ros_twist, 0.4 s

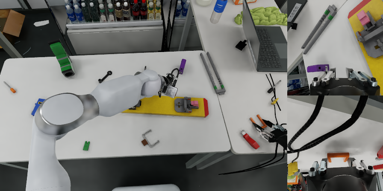R 474 -531 8, 81 30 -50, -35 94 0, 48. L 674 -137 65, 47 -48 -74, -68 33 -65, 26. Camera 168 37 896, 47 -1 -88, -3 -100 0

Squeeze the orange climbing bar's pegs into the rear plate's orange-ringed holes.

right_twist: {linear: {x: -0.001, y: 0.003, z: 0.026}, angular: {x: 0.00, y: 0.00, z: 0.00}}
right_gripper: {position: 0.034}
left_twist: {linear: {x: 0.000, y: 0.000, z: 0.000}, angular: {x: 0.00, y: 0.00, z: 0.00}}
left_gripper: {position: 0.025}
